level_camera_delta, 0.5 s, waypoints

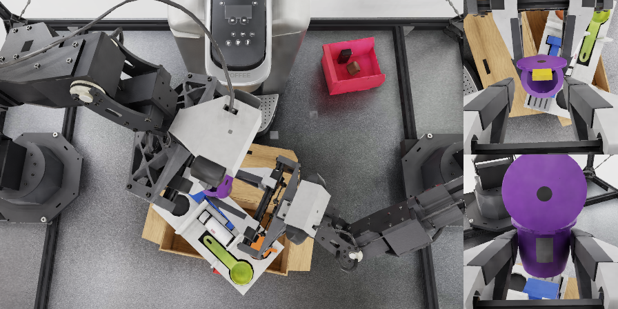R -30 544 104, -90 10 42, 43 0 91, 41. L -32 451 109, 40 90 -19, -42 0 -91, 39. Camera 815, -2 96 27, 100 2 0

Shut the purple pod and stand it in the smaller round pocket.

R501499500500501500489 L505510496501500501498
